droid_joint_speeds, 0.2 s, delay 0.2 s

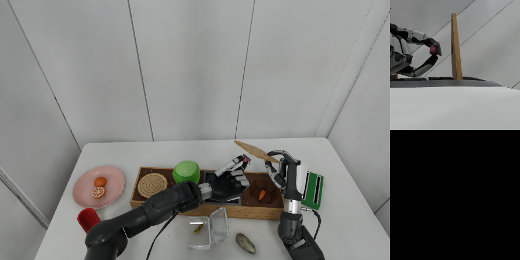R joints -16 -25 21 2 -13 -5 -41, 520 -207 242, 51 82 25, 43 -49 75, 6, tips -55 143 168, -52 170 164, -41 122 106, -58 127 97, -85 124 93. L joints -53 16 -61 15 -141 8 11, 510 -128 248, 30 -58 76, 35 -67 -65, 13, tips -6 136 183, -6 169 178, 5 124 115, 24 129 113, 45 130 116. Camera 13 36 834, 74 -1 -68, -2 -100 -1

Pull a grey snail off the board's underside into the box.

[0.00, 0.00, -0.02, 0.03, 0.01, 0.00, -0.01, 1.00, 0.000, 0.000, 0.000, 0.000, 0.000, 0.000, 0.000, 0.000, 0.000, 0.000, 0.000, 0.000, 0.000, 0.000, 0.000, -0.01, 0.01, 0.00, -0.01, -0.01, 0.00, 0.01, 0.96, 0.000, 0.000, 0.000, 0.000, 0.000, 0.000, 0.000, 0.000, 0.000, 0.000, 0.000, 0.000, 0.000, 0.000, 0.000]
